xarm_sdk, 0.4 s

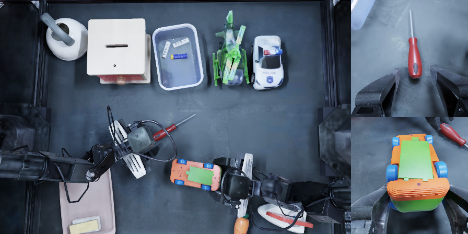R -92 -72 47, 14 82 -56, 99 -17 0, 60. L 8 76 32, 35 -59 -73, -86 -50 0, 47. Camera -11 -10 749, 11 4 -99, 1 -100 -4
right.set_servo_cartesian([-92.4, -72.3, 46.5, 179.6, -56.0, 80.8])
right.set_gripper_position(788)
left.set_servo_cartesian([8.3, 75.8, 31.9, -179.6, -43.0, -60.0])
left.set_gripper_position(617)

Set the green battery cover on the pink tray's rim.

right.set_servo_cartesian([-92.2, -72.3, 46.6, 179.6, -56.0, 80.8])
right.set_gripper_position(248)
left.set_servo_cartesian([-28.8, 64.5, 89.4, -195.4, -44.8, -62.5])
left.set_gripper_position(627)
